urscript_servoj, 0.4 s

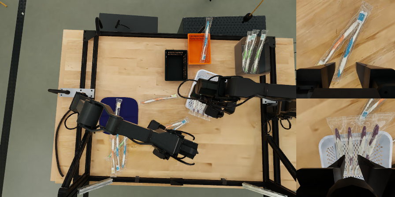R joints -8 106 79 -61 -12 -76, 18 -112 95, -19 6 -98, 38 92 -1, 26. L joints -19 120 94 -57 -2 100, -133 57 81, 0 -12 -99, -48 -87 11, 39. Camera -48 154 873, 10 0 -100, 3 -100 0
servoj([-0.1448, 1.8554, 1.3819, -1.0610, -0.2068, -1.3198]) # right
rq_move(171) # right
servoj([-0.3251, 2.0893, 1.6340, -1.0024, -0.0410, 1.7415]) # left
rq_move(131) # left

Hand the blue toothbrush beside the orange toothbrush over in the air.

rq_move(173) # right
servoj([-0.3426, 2.2634, 1.8053, -1.1316, -0.0063, 2.1219]) # left
rq_move(134) # left
